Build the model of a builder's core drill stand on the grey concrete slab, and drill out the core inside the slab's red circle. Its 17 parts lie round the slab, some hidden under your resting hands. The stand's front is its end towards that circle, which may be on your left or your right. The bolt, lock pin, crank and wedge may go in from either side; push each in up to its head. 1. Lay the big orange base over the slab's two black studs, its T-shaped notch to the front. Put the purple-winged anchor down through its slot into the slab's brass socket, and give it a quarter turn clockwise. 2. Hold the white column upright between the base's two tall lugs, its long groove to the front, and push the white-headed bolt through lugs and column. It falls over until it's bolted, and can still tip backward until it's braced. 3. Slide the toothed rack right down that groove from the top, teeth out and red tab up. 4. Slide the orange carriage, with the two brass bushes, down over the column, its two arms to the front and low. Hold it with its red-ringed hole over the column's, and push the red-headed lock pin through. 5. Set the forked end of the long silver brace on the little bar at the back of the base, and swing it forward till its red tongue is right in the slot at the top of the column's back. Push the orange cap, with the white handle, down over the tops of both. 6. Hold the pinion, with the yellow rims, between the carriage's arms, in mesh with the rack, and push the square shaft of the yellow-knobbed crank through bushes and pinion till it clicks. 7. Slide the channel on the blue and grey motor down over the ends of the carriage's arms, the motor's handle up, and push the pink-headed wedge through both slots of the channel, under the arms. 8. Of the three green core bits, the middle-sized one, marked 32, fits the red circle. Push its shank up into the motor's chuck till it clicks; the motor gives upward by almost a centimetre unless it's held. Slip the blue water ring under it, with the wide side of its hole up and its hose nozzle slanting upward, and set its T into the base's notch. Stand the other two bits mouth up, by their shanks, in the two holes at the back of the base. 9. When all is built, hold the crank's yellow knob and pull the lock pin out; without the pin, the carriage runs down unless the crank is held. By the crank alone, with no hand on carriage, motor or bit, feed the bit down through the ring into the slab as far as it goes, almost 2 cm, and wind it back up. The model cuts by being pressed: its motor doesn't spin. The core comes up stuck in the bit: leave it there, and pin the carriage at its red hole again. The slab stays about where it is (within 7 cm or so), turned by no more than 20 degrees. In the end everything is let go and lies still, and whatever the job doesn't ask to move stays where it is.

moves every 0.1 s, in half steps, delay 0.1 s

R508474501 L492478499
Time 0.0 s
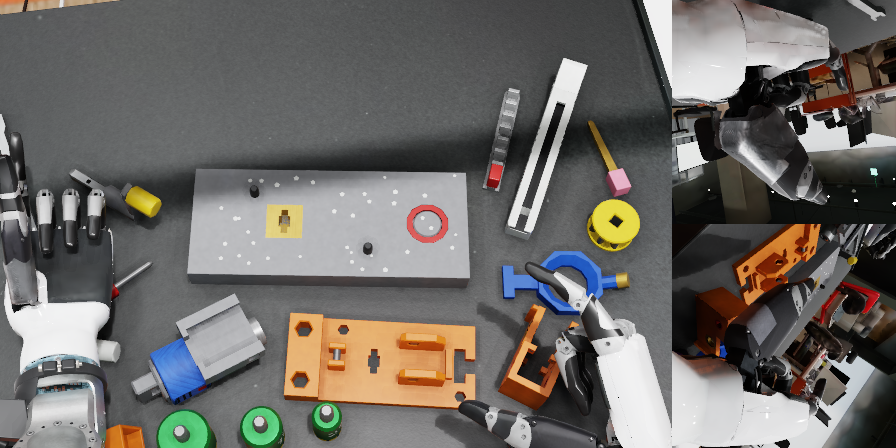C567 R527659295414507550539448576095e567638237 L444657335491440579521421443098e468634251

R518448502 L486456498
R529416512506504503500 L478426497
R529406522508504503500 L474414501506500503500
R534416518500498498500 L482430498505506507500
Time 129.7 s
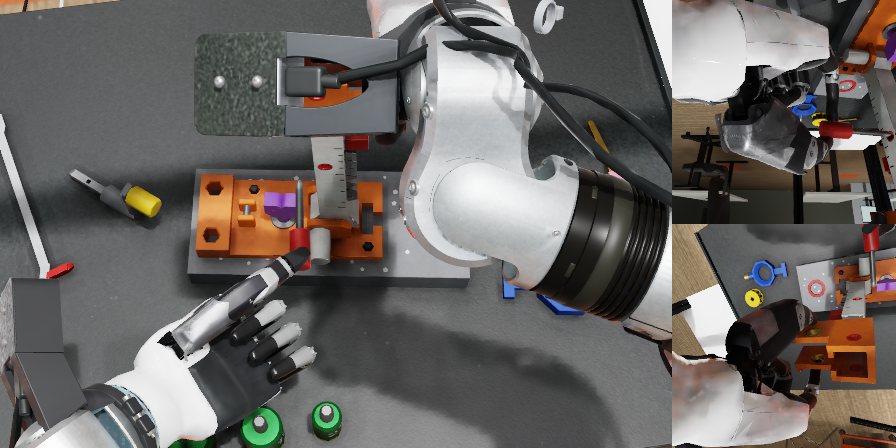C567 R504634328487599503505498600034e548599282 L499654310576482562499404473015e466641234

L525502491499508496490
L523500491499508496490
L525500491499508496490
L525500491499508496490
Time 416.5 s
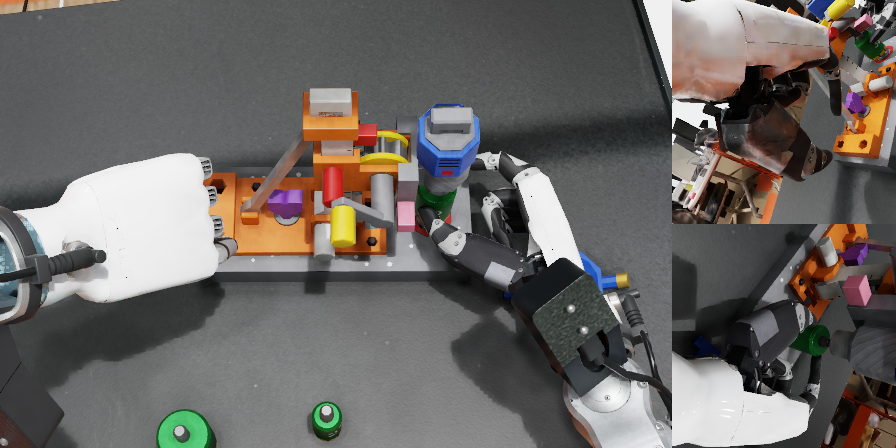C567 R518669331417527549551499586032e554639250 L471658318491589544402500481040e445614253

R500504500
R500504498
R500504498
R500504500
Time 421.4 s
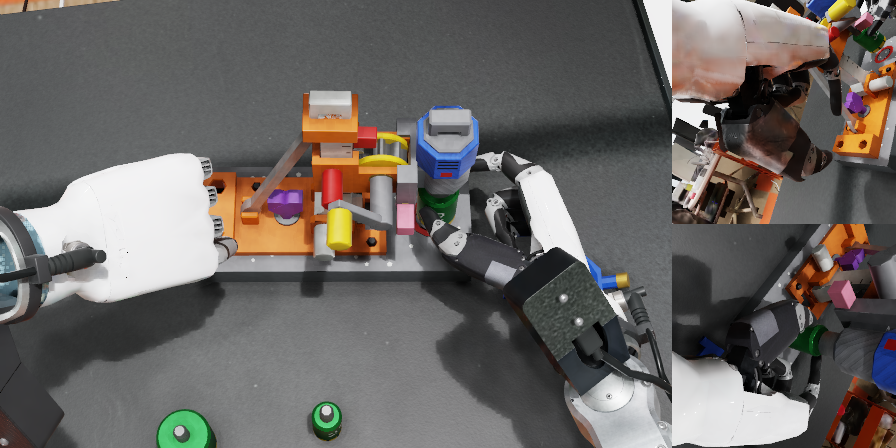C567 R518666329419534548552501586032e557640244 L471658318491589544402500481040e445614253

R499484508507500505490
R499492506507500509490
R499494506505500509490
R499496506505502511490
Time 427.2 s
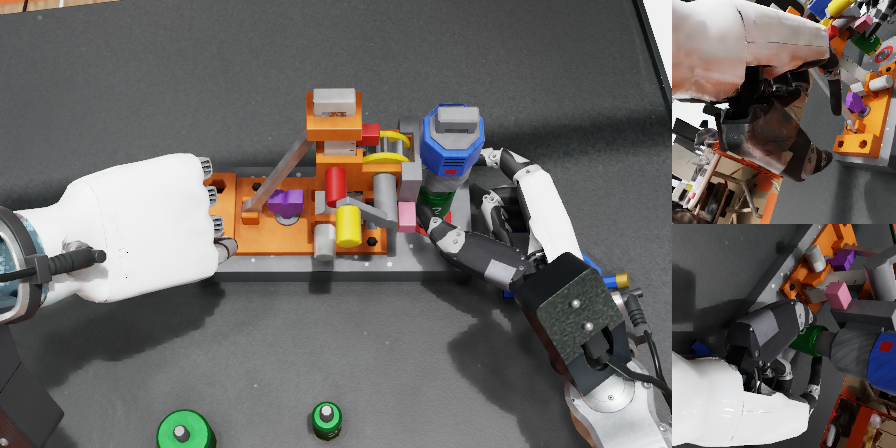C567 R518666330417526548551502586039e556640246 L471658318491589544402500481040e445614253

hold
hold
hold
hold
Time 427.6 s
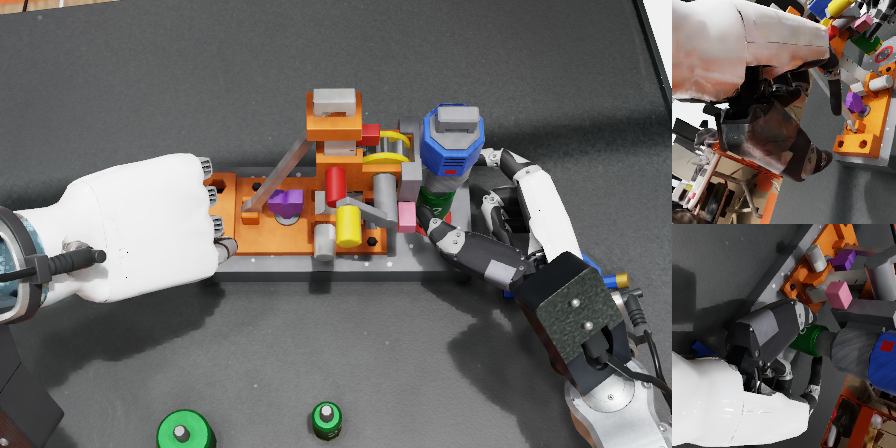C567 R518666330417526548551502586039e556640246 L471658318491589544402500481040e445614253

hold
R506492497
R515488494
R522482489
R528482485
R530480486
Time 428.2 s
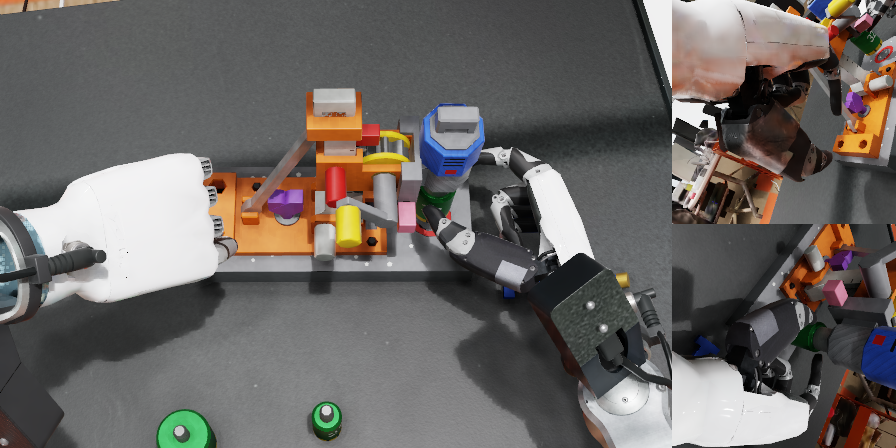C567 R521663328416526548550502586039e559640243 L471658318491589544402500481040e445614253

R530478486
R543486481500498488500
R557494477499496478500
R567506478496492465496
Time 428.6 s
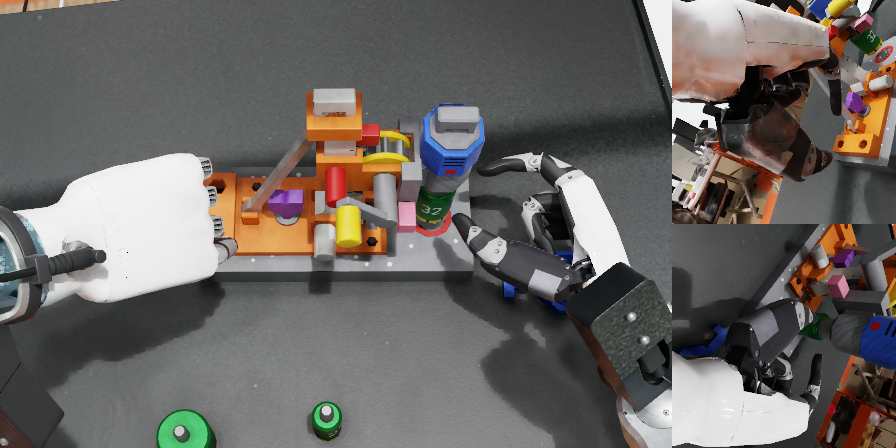C567 R527661325417531547549500587039e564639240 L471658318491589544402500481041e445614253

R569516479495490459500
R571524481493490457493
R571528483491490457494
R570528485491488457493
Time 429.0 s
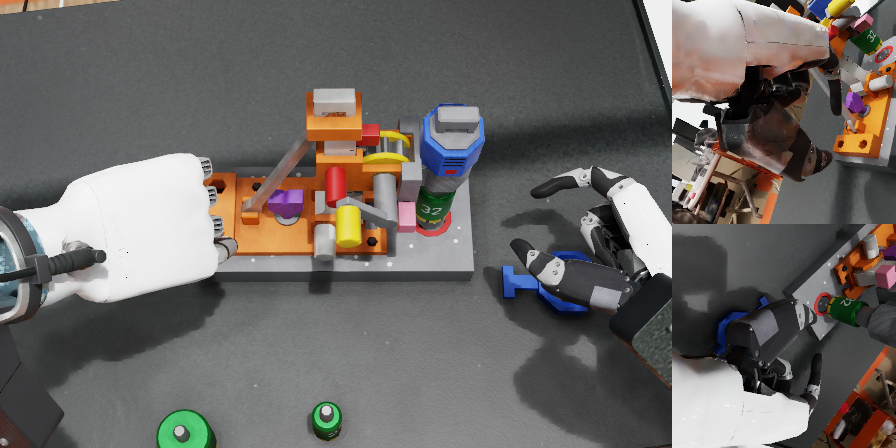C567 R537665321423552539540492591036e572635238 L471658318491589544402500481041e445614253

R570530485490488454500
R568530484487488456500
R566532486485488456500
R564528488485486458500
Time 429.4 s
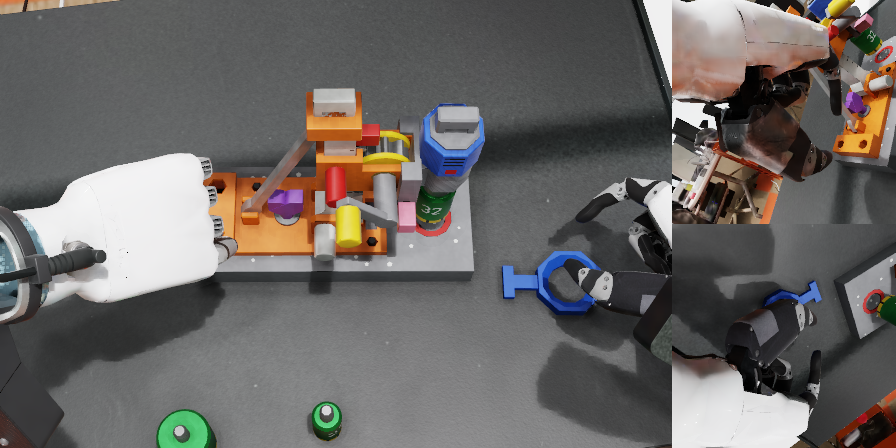C567 R546670318436572528528489595032e578630239 L471658318491589544402500481041e445614253

R559522493485486460500
R549516496489492472500
R543514497489494474500
R543514497491494475500
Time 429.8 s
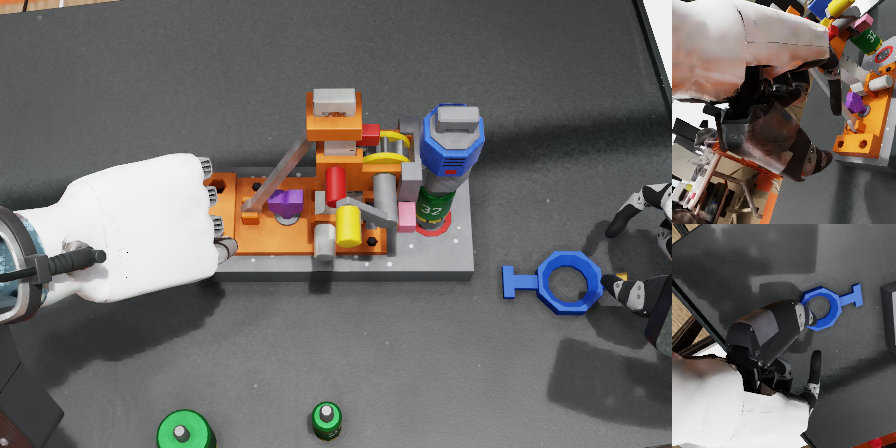C567 R552674316447583516517492598032e582626242 L471658318491589544402500481041e445614253

R542510501491494473500
R536508501494498481500
R532510502494498481500
R532512504494498481500
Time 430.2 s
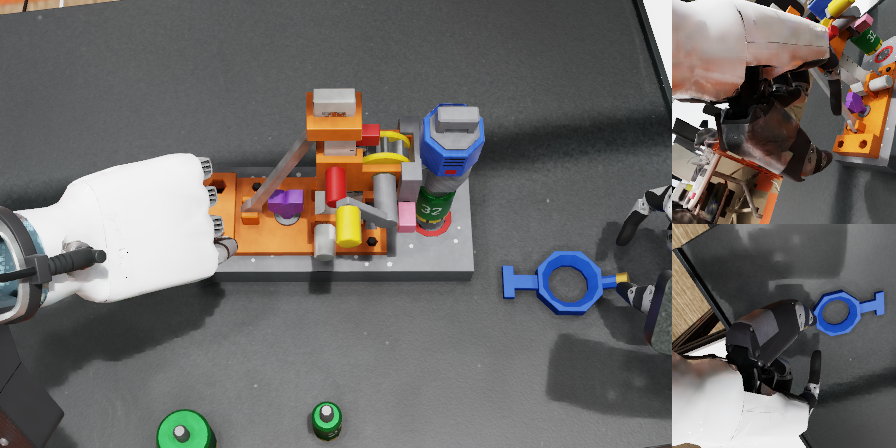C567 R554676315456589510511494599031e583624245 L471658318491589544402500481041e445614253

R534512504495496479500
R534514502493496477500
R532510504496498483500
R526504505497502490500
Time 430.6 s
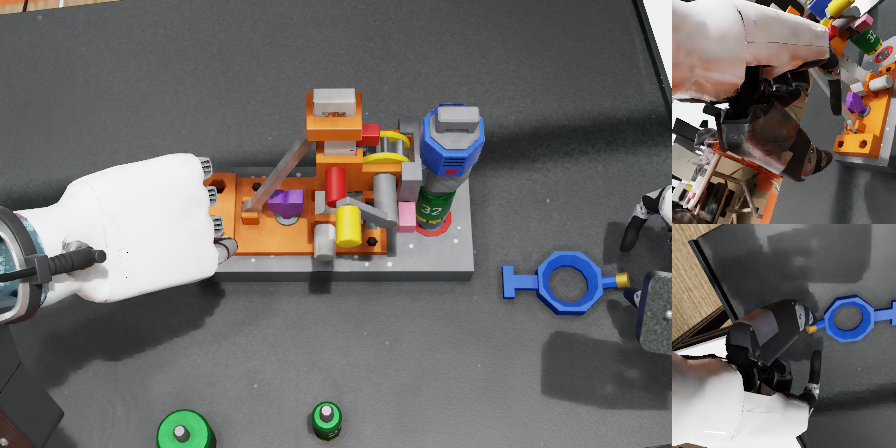C567 R556678315465594504504497600031e583623247 L471658318491589544402500481041e445614253

R526500505501506494500
R522496505501504496500
R521496507502504496500
R521496507502504496500
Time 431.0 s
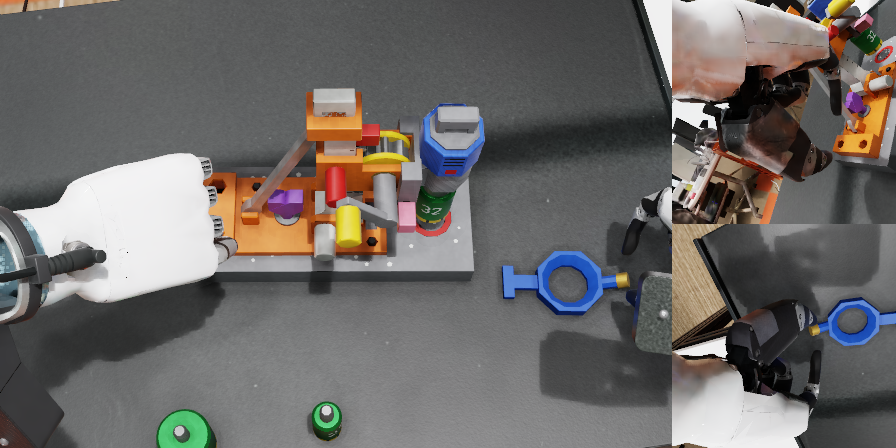C567 R557679315467594503505498600031e583623248 L471658318491589544402500481041e445614253

R517496506502504496500
R511494505
R508496503
R504498501
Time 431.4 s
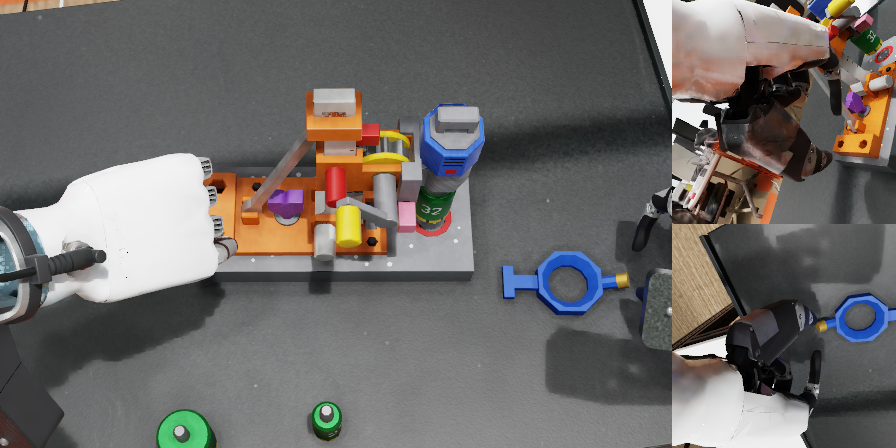C567 R559679316468595505506497600031e583622248 L471658318491589544402500481041e445614253

hold
hold
hold
R498506500
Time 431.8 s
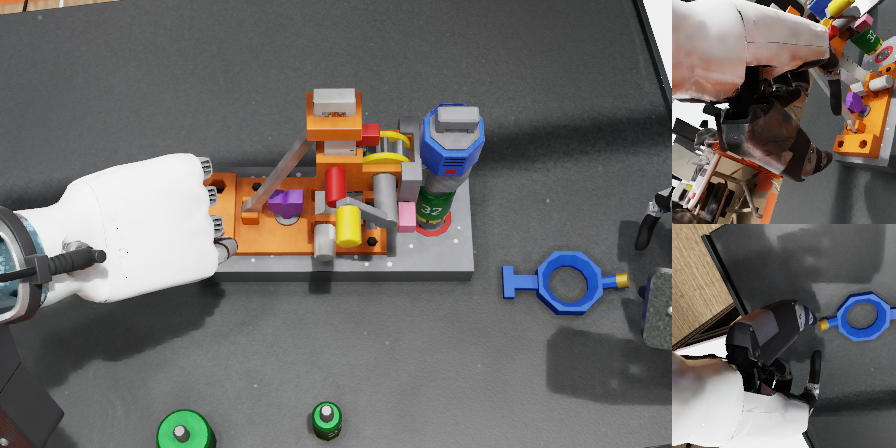C567 R559679316468595505506497600031e583623248 L471658318491589544402500481041e445614253

R498512500
R496518499500500502500
R492522497
R488522498
R490520499
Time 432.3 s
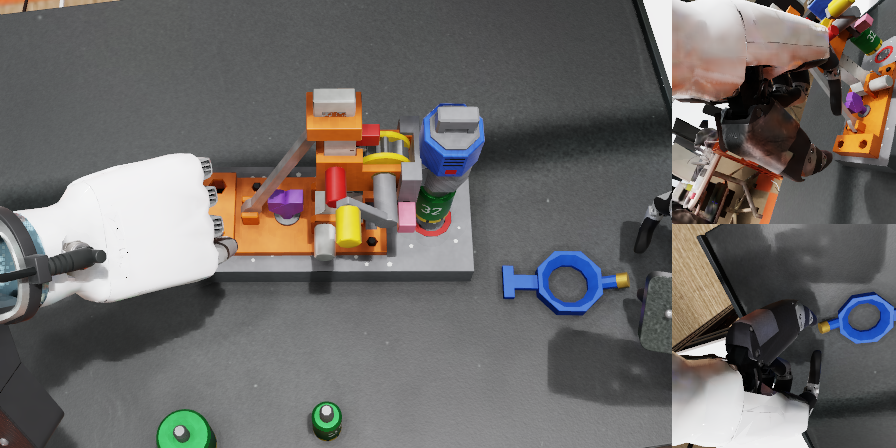C567 R559681316468595505507497600031e582623248 L471658318491589544402500481041e445614253

R490520499
R490520499
R488520498
R488520498
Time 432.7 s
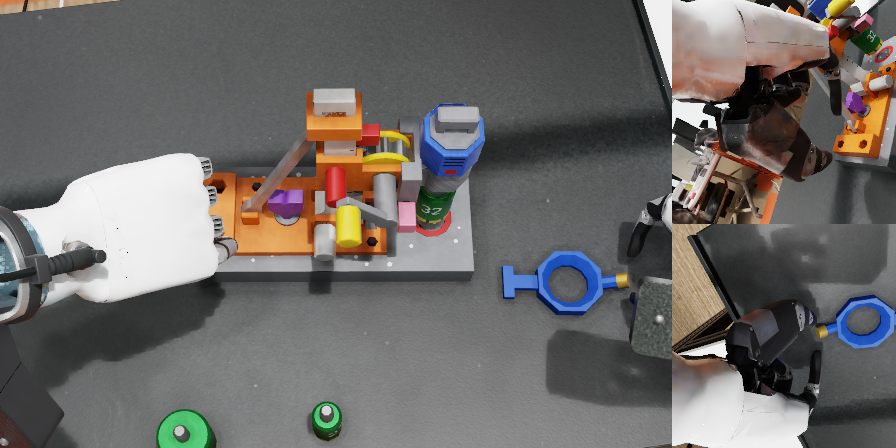C567 R558684316468595506507497600031e581625249 L471658318491589544402500481041e445614253

R488520498
R488520498
R490516497
R490510497
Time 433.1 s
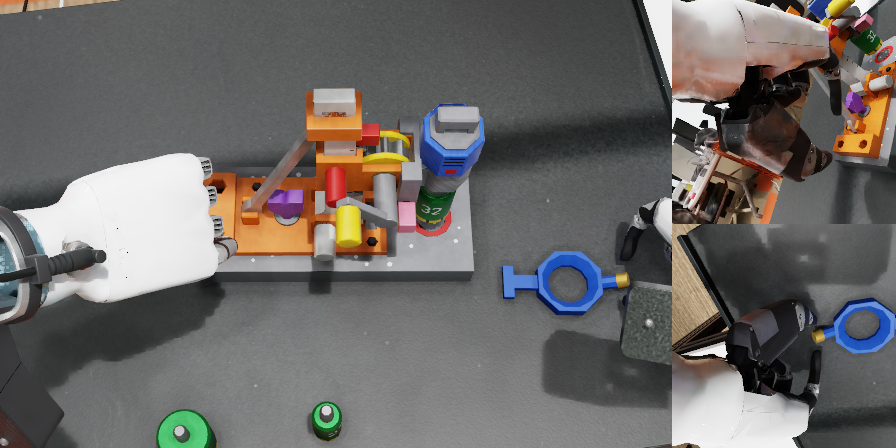C567 R558687316468595506507497600031e580625249 L471658318491589544402500481041e445614253

R490506497498498502495
R490504497498498502495
R490504497
R490504499
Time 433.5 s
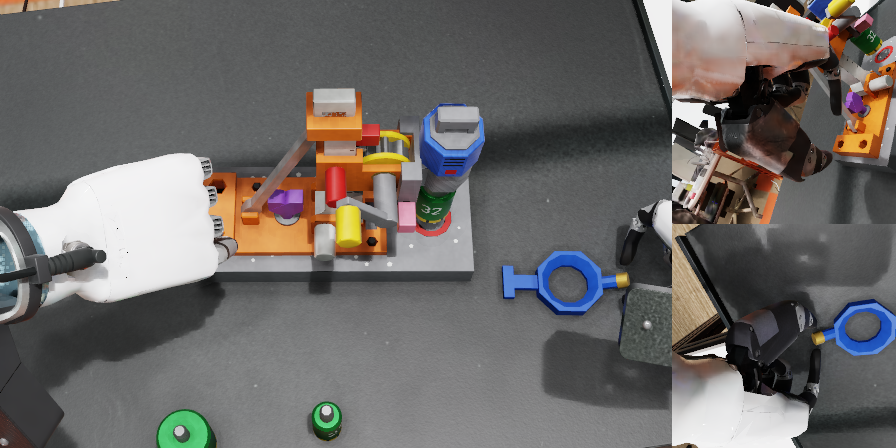C567 R557687316468595505507497600027e579626249 L471658318491589544402500481041e445614253

R494504499
R496502498
R498502498498500500476
R498500500500500500476
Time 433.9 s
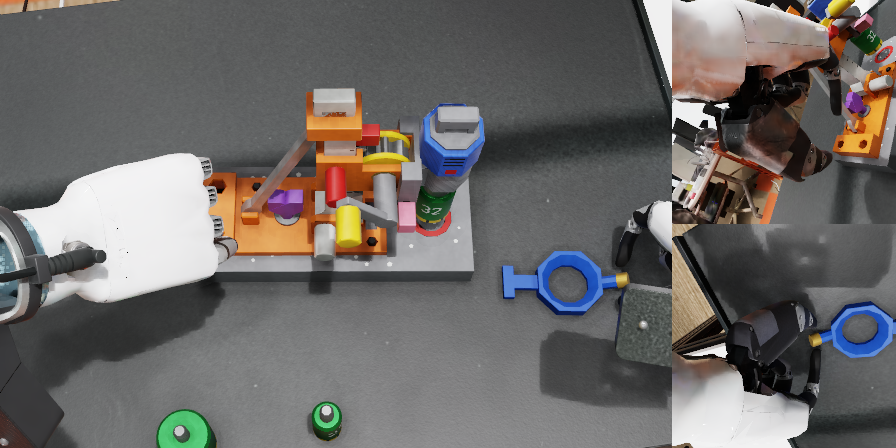C567 R557687316468595504506497600011e579626250 L471658318491589544402500481041e445614253

R500500500500500500494
R500500500500500500494
R500500500500500500494
R500482500
R500466500
R498450500
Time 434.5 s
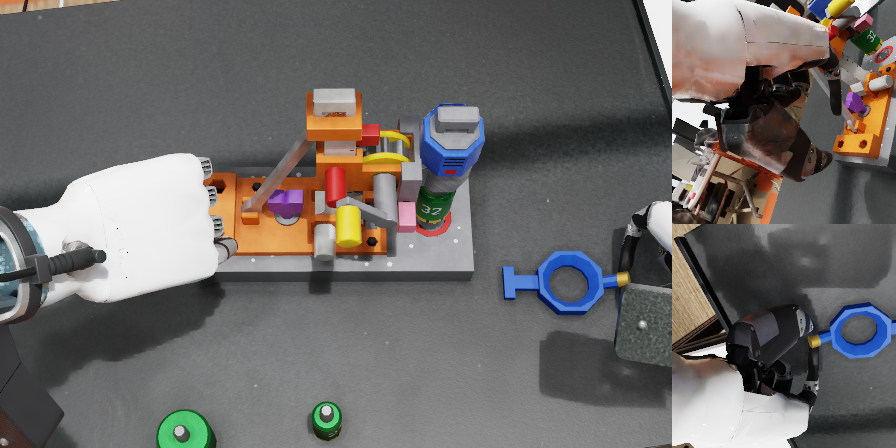C567 R557686315469595503505499600011e580625249 L471658318491589544402500481041e445614253

R499442506
R499458506
R501476506
R501490504
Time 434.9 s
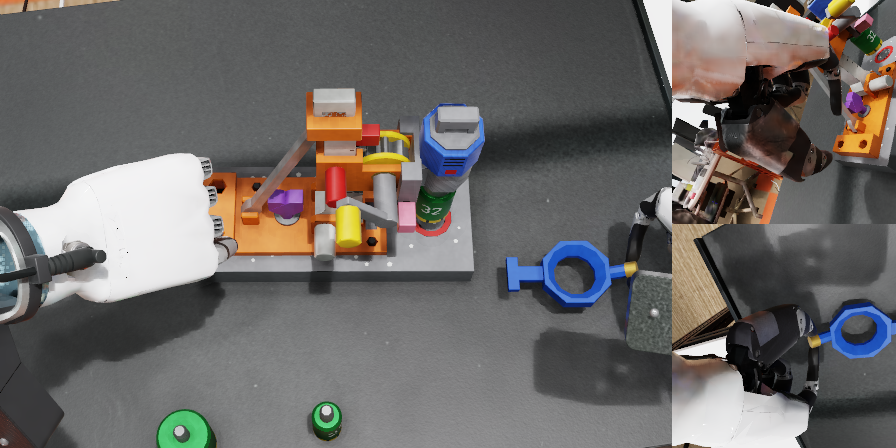C567 R556679315468595503505498600011e582623248 L471658318491589544402500481041e445614253

R505492505
R505494505
R505494505
R504496502
R504498501
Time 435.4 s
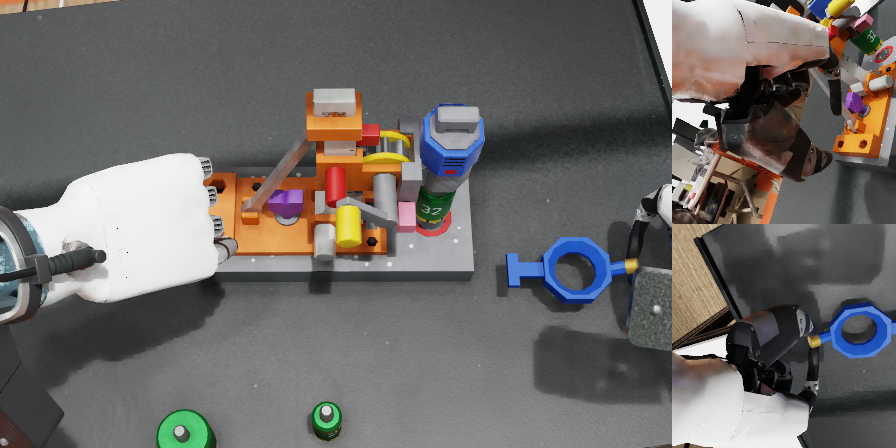C567 R556679316468595504506498600011e583623248 L471658318491589544402500481041e445614253

R502498500
hold
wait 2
R472478494503496510494
R445458489505492521494
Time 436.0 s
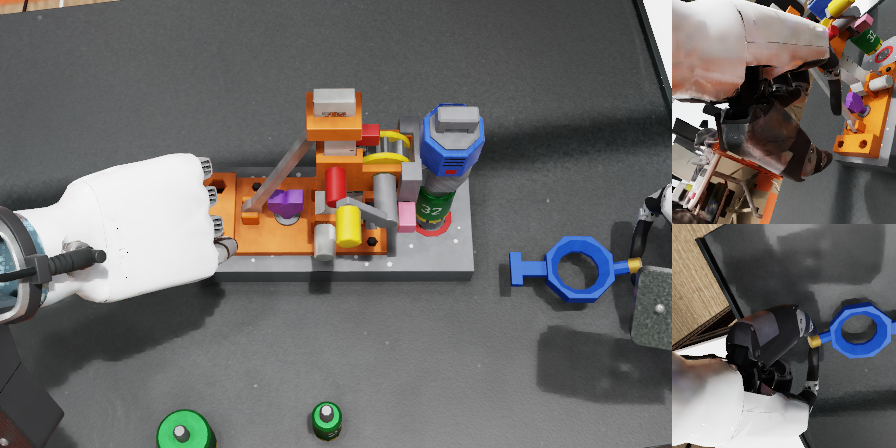C567 R556678315467594504506497600011e583623247 L471658318491589544402500481041e445614253

R422466494507492523494
R419484502505496521494
R433502504502498514494
R447516501497500506494
